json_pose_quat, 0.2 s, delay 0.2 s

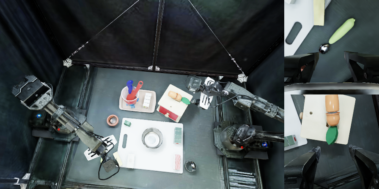R 151 -214 218, 23 38 -89, 96 -26 14, 52. L -124 223 100, 10 5 -99, -62 79 -2, 46. Camera -274 25 1056, 44 3 -90, 10 -100 1
{"right": {"position": [0.151, -0.214, 0.218], "rotation": [0.079, -0.764, -0.604, -0.215], "gripper": 0.052}, "left": {"position": [-0.124, 0.223, 0.100], "rotation": [0.056, -0.327, 0.943, 0.008], "gripper": 0.046}}

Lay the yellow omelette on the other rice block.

{"right": {"position": [0.151, -0.212, 0.217], "rotation": [0.080, -0.764, -0.603, -0.213], "gripper": 0.053}, "left": {"position": [-0.133, 0.223, 0.095], "rotation": [0.089, -0.296, 0.951, 0.030], "gripper": 0.045}}
